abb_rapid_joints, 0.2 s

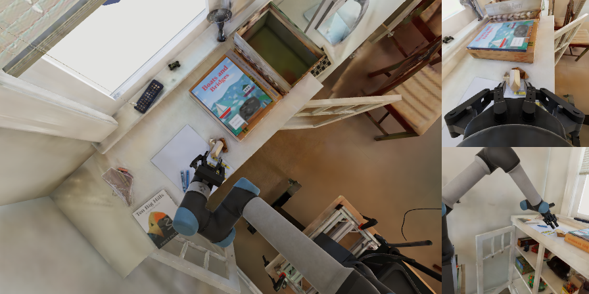R joints -171 -45 86 -149 -133 78, 740 76 448, 32 -64 -70, -94 -30 -15, 44. Camera 714 58 1227, 5 -4 -100, -68 -73 0
MoveAbsJ [-171.5,-44.7,86.5,-149.3,-133.0,77.7], vmax, fine, tool0;
g_MoveTo 44.2;

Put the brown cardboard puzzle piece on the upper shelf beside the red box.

MoveAbsJ [-172.8,-43.1,86.3,-151.9,-132.5,75.9], vmax, fine, tool0;
g_MoveTo 44.4;
